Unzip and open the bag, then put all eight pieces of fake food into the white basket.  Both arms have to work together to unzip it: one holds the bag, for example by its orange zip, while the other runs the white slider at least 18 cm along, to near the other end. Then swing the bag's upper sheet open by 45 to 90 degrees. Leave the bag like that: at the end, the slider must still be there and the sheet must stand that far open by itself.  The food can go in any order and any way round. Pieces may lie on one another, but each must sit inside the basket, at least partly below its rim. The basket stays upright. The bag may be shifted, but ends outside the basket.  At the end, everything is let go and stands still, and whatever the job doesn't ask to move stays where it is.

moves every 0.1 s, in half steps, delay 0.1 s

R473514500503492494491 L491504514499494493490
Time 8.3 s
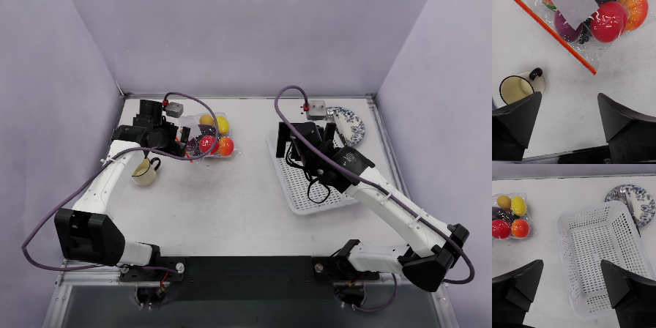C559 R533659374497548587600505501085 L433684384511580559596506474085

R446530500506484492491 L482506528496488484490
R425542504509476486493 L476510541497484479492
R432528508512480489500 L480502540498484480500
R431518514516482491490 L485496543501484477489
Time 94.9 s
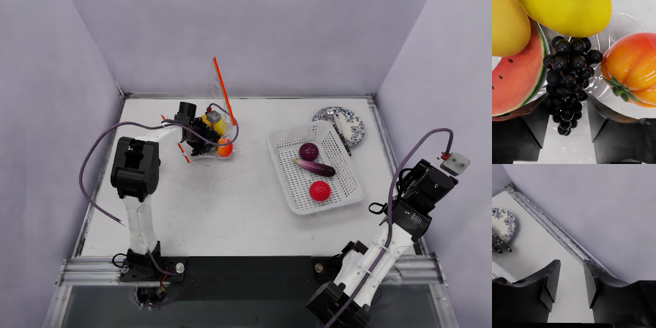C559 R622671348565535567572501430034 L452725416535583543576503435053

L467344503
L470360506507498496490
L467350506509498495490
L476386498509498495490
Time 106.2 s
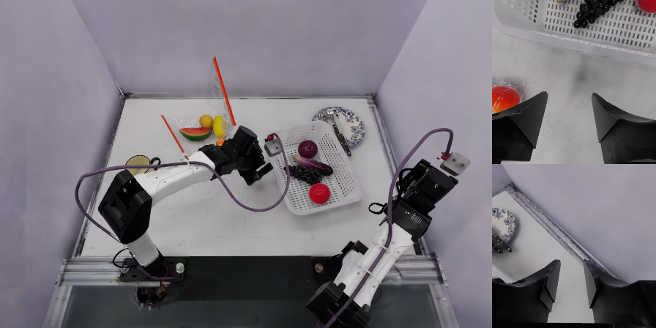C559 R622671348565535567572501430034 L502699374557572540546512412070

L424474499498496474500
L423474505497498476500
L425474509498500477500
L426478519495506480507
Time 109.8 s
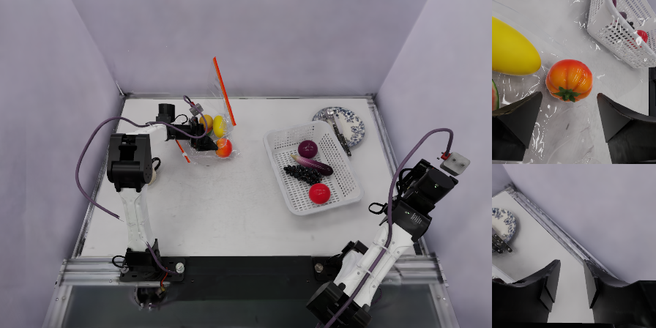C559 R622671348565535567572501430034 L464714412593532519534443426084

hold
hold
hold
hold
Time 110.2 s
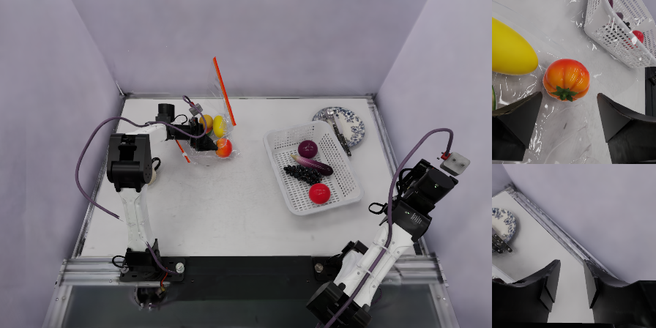C559 R622671348565535567572501430034 L464714411593531518533442426084

L511512503
L521522505
L532530506
L538534503
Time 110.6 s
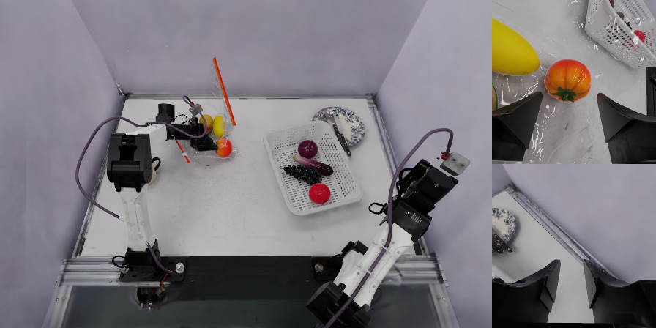C559 R622671348565535567572501430034 L464714412594530519533443425084

L541534498
L540530496
L528524501
L521522502500496506500
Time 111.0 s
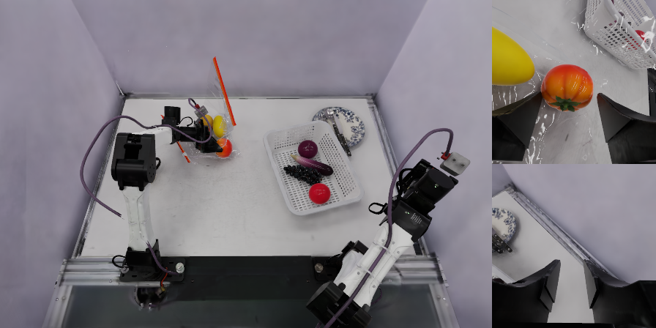C559 R622671348565535567572501430034 L469717411594529517531442425084

L520524504500494506500
L523528501498494504500
L523528498498496504500
L523528498497496506500
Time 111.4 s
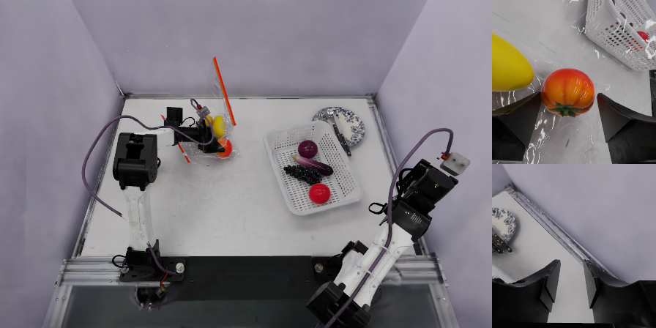C559 R622671348565535567572501430034 L471718412594529517531443424084

L518524499497496506500
L514520501498494507500
L511518500500494506500
L508516500500494506500
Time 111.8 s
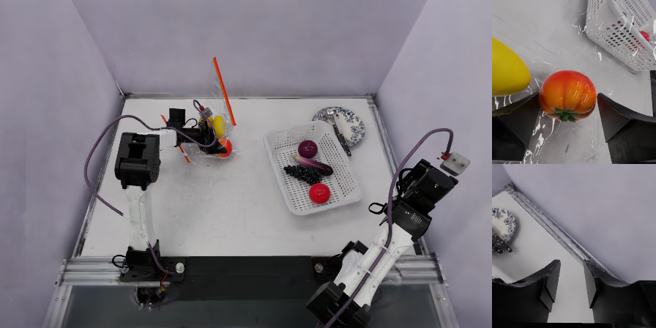C559 R622671348565535567572501430034 L472719412594529517531443424084

L507516499498496504500
L509514498498496504500
L509514498498496504500
L506512497
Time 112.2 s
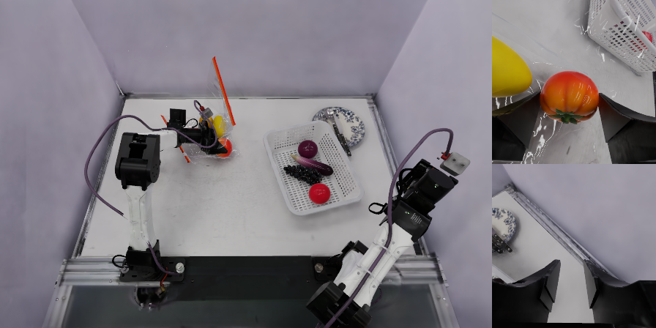C559 R622671348565535567572501430034 L473720412594530518533443424084

L501506499
L499504499
L497504497
L497502497
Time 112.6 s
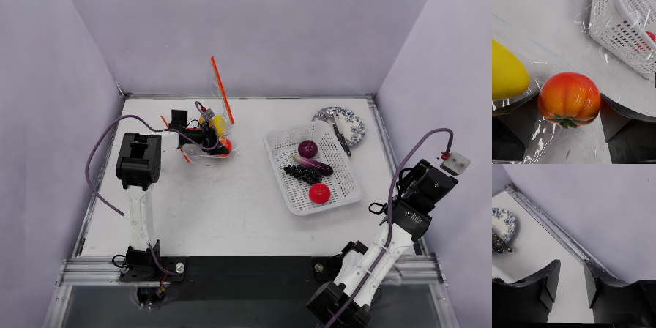C559 R622671348565535567572501430034 L474721412593530519534444425084

L497502497
L497502497
L497502497
L497502497
L497502497
L497502497
L497502497
L499502496497500500460
L500502497497500500460
L502500496497502500460
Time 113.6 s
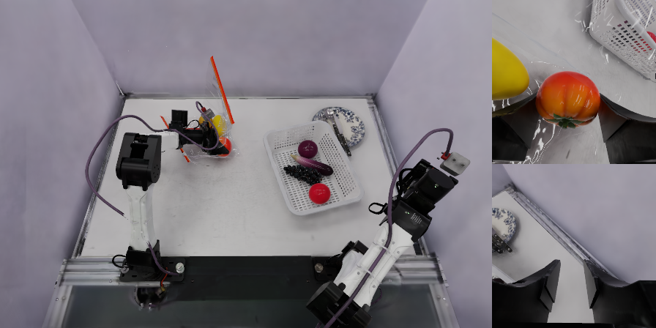C559 R622671348565535567572501430034 L474721412593531519534444425079

L502500496497502500460
L500500497497502500460
L481464491
L461428487
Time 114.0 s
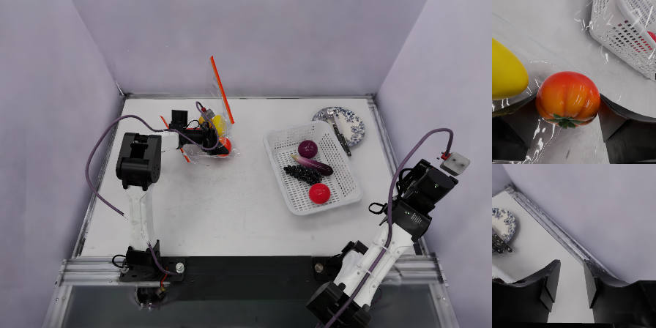C559 R622671348565535567572501430034 L474721412593531519534443425079

L444394483
L432360491509500498490
L452366506519502494490
L459354505523506493490
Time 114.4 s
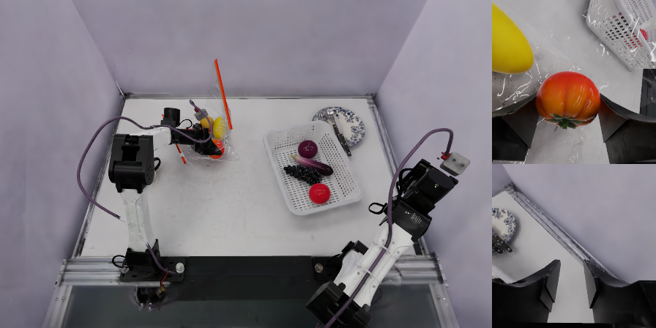C559 R622671348565535567572501430034 L464713407591537518539437432079

L460354498522508491490
L472380499519508491490
L480402502520506490490
L494424503520508490490
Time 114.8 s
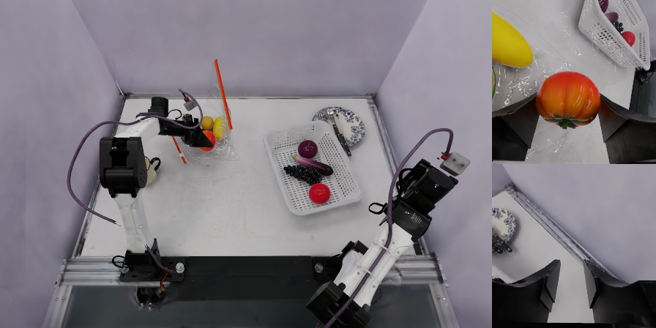C559 R622671348565535567572501430034 L459703406591537519539438432079

L505440506519508488490
L507440513520508490490
L506440519523506490490
L505444517523506490490
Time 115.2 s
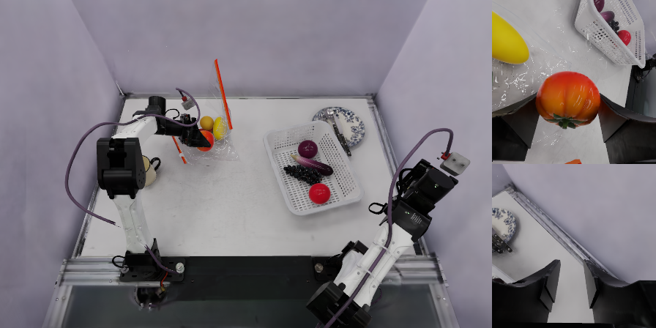C559 R622671348565535567572501430034 L459700406592536517537438431079

L502458511517504492490
L502474509512502495490
L498486510509500498490
L497498508
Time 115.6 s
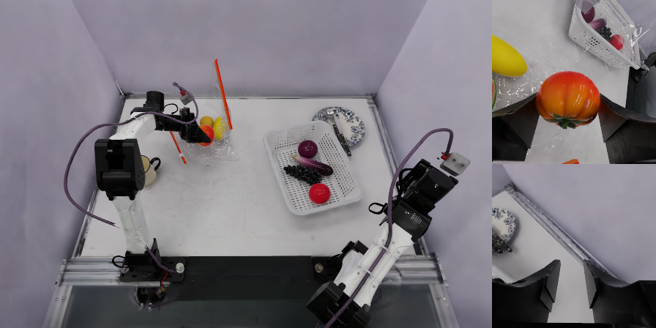C559 R622671348565535567572501430034 L460695407594531517533442425079

L496502504
L497504503
L499506499
L499506499
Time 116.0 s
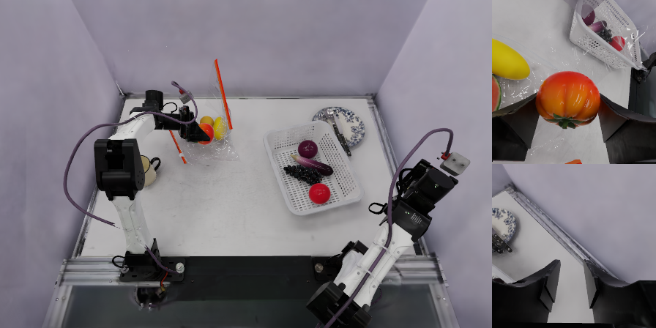C559 R622671348565535567572501430034 L460694408594530518533443424079

L500506497
L500506497
L500506497
L500506497
L500506497
L500506497
L497506467504500502490
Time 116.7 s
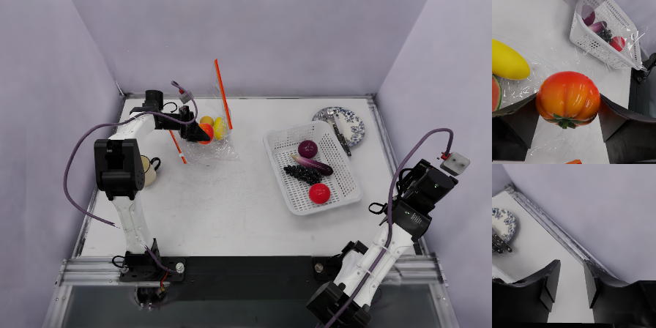C559 R622671348565535567572501430034 L460694408594530518533443425079

L496504439510500502490
L492500415515500502490
L493490444521500502490
L498490453527500503490
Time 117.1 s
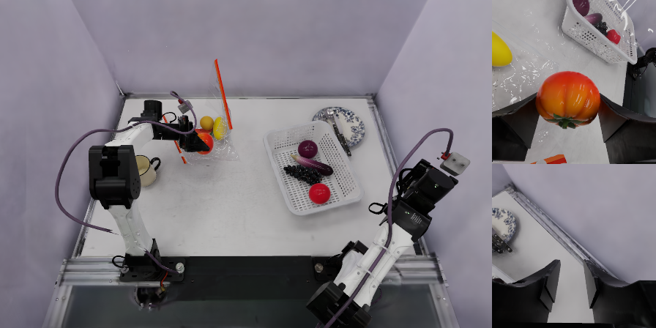C559 R622671348565535567572501430034 L459695395593530519534443425079

L506498451527500505490
L512510430524500505490
L511504450521500505490
L527496462522500507490
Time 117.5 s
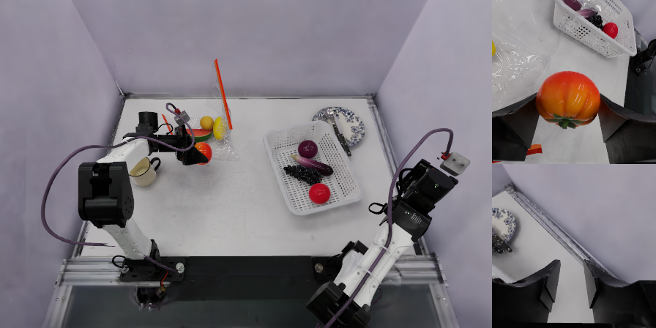C559 R622671348565535567572501430034 L459694384593529522534451420079

L544498465521500508490
L562506449517500509490
L545504467514500509490
L551496488514496509490
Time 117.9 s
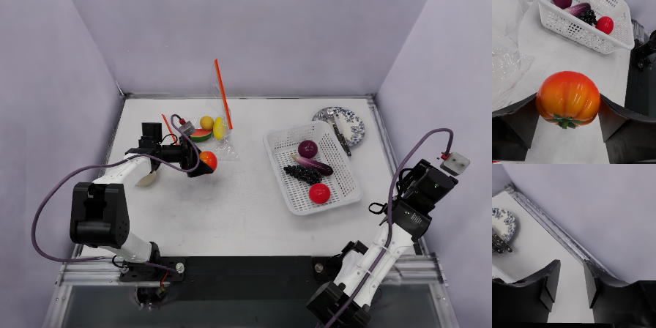C559 R622671348565535567572501430034 L466693375593529522533458415079

L561496501511494509490
L578506494508494512490
L565504494505496509490
L563498507507492510490
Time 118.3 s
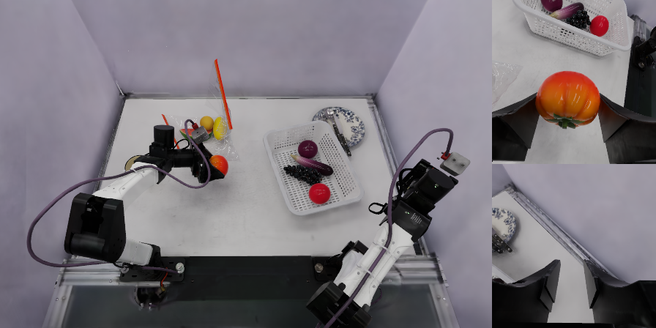C559 R622671348565535567572501430034 L478691370593532520531465412079

L566500516507490510490
L581500515505492512490
L569496516505494509490
L570492529508492509490
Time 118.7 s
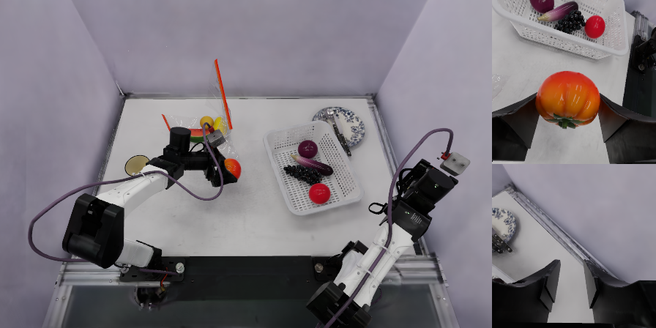C559 R622671348565535567572501430034 L488690366592535519531467411079

L573496536508490509490
L591502534507490510490
L577504527505492509490
L575502529507492507490
